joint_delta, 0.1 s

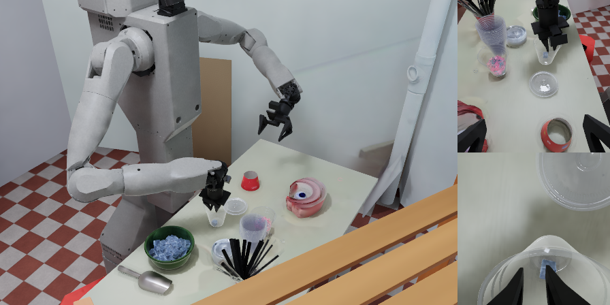R joints -14 -45 50 112 36 -39 84, 350 -137 63, -15 13 -98, 98 17 -13, 20. L joints 8 69 -33 -115 35 8 53, 412 171 255, 0 -86 -51, -100 0 0, 89. Camera 1080 -1144 1175, -45 69 -56, 84 55 0

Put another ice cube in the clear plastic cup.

R485486494530503476527501 L500500500500500500500501
